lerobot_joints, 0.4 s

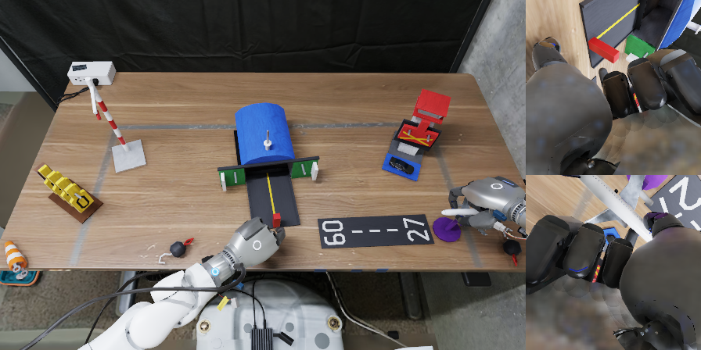R joints -123 -62 46 -111 -30 19 11, 380 -438 117, 11 -15 -98, -99 1 -11, 12, tips -75 -152 220, -74 -172 221, -38 -138 130, -17 -140 127, 0 -150 119. L joints 79 51 31 -129 102 -1 4, 346 26 53, 60 1 -80, 58 -69 42, 63, tips -64 135 221, -64 211 221, -22 148 125, -2 150 121, 15 159 110. Camera 22 35 869, 53 -1 -85, -2 -100 0
{"right_j1.pos": -122.6, "right_j2.pos": -62.3, "right_j3.pos": 46.3, "right_j4.pos": -110.6, "right_j5.pos": -30.3, "right_j6.pos": 18.9, "right_j7.pos": 10.6, "right_grip.pos": 12, "right_thumb_x.pos": -75.4, "right_thumb_y.pos": -152.1, "right_thumb_z.pos": 220.4, "right_index_x.pos": -74.3, "right_index_y.pos": -171.6, "right_index_z.pos": 221.1, "right_middle_x.pos": -38.4, "right_middle_y.pos": -137.6, "right_middle_z.pos": 129.7, "right_ring_x.pos": -16.9, "right_ring_y.pos": -139.7, "right_ring_z.pos": 127.2, "right_little_x.pos": -0.3, "right_little_y.pos": -149.6, "right_little_z.pos": 118.9, "left_j1.pos": 79.1, "left_j2.pos": 51.0, "left_j3.pos": 31.2, "left_j4.pos": -129.4, "left_j5.pos": 101.9, "left_j6.pos": -1.0, "left_j7.pos": 4.0, "left_grip.pos": 67, "left_thumb_x.pos": -63.5, "left_thumb_y.pos": 134.5, "left_thumb_z.pos": 220.7, "left_index_x.pos": -64.2, "left_index_y.pos": 210.8, "left_index_z.pos": 220.9, "left_middle_x.pos": -22.1, "left_middle_y.pos": 148.5, "left_middle_z.pos": 125.0, "left_ring_x.pos": -1.8, "left_ring_y.pos": 150.5, "left_ring_z.pos": 121.3, "left_little_x.pos": 15.0, "left_little_y.pos": 158.7, "left_little_z.pos": 110.4}

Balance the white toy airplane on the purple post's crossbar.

{"right_j1.pos": -122.1, "right_j2.pos": -63.2, "right_j3.pos": 45.2, "right_j4.pos": -109.2, "right_j5.pos": -30.7, "right_j6.pos": 19.7, "right_j7.pos": 9.5, "right_grip.pos": 0, "right_thumb_x.pos": -75.4, "right_thumb_y.pos": -152.0, "right_thumb_z.pos": 220.5, "right_index_x.pos": -74.2, "right_index_y.pos": -171.4, "right_index_z.pos": 221.1, "right_middle_x.pos": -38.4, "right_middle_y.pos": -137.6, "right_middle_z.pos": 129.7, "right_ring_x.pos": -16.9, "right_ring_y.pos": -139.7, "right_ring_z.pos": 127.3, "right_little_x.pos": -0.3, "right_little_y.pos": -149.7, "right_little_z.pos": 118.8, "left_j1.pos": 79.1, "left_j2.pos": 51.0, "left_j3.pos": 31.2, "left_j4.pos": -129.4, "left_j5.pos": 101.9, "left_j6.pos": -1.0, "left_j7.pos": 4.0, "left_grip.pos": 69, "left_thumb_x.pos": -63.5, "left_thumb_y.pos": 134.6, "left_thumb_z.pos": 220.7, "left_index_x.pos": -64.1, "left_index_y.pos": 210.5, "left_index_z.pos": 220.9, "left_middle_x.pos": -22.1, "left_middle_y.pos": 148.4, "left_middle_z.pos": 125.0, "left_ring_x.pos": -1.8, "left_ring_y.pos": 150.5, "left_ring_z.pos": 121.3, "left_little_x.pos": 15.0, "left_little_y.pos": 158.7, "left_little_z.pos": 110.4}
